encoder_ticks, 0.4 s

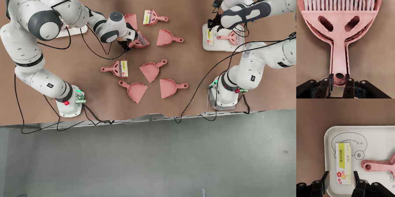R joints -115 17 114 -159 -32 149 34, 376 -489 97, 1 0 -100, -11 -99 -1, 50. L joints -35 22 -14 -136 13 157 -2, 320 142 15, 0 0 -100, -85 -53 0, 24. Camera -315 8 1161, 22 -1 -98, -7 -100 -1
745,2245,3341,237,1688,3747,2440,50,1651,2298,1887,500,2201,3833,2022,24

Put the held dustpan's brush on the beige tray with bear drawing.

704,2298,3388,253,1669,3674,2458,50,1651,2298,1887,500,2201,3833,2022,0
